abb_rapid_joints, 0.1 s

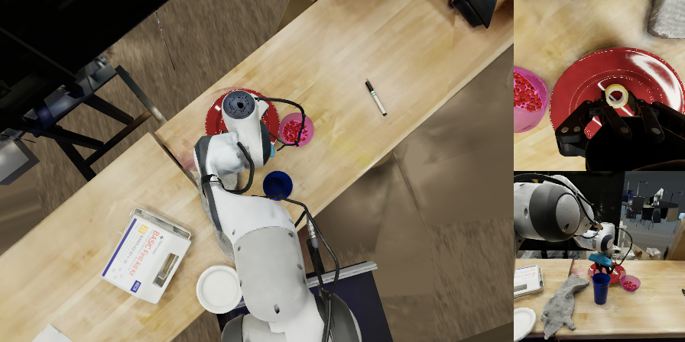R joints 1 26 -6 -104 4 131 3, 646 -45 19, -1 0 -100, 16 99 0, 45. Camera 459 -26 897, 7 -3 -100, -30 -95 0
MoveAbsJ [1.4,26.1,-6.1,-104.2,3.6,130.6,2.7], vmax, fine, tool0;
g_MoveTo 44.9;

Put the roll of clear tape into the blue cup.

MoveAbsJ [1.4,25.4,-6.2,-103.7,3.5,129.5,2.7], vmax, fine, tool0;
g_MoveTo 5.0;
